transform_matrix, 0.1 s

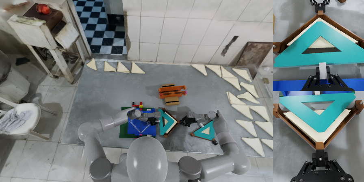R 370 -342 35, 3 74 -67, 100 -3 0, 18. L 378 -132 36, 0 -74 -67, -100 0 0, 15. Camera 14 45 1227, 49 -1 -87, -1 -100 0
right matrix: 0.020 0.999 0.027 0.370 0.674 -0.033 0.738 -0.342 0.739 0.004 -0.674 0.035; gripper: 0.018
left matrix: -0.003 -1.000 -0.004 0.378 -0.668 0.005 -0.744 -0.132 0.744 0.000 -0.668 0.036; gripper: 0.015

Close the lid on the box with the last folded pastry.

right gripper: 0.004
left matrix: -0.004 -1.000 -0.005 0.377 -0.675 0.006 -0.738 -0.137 0.738 0.000 -0.675 0.034; gripper: 0.000
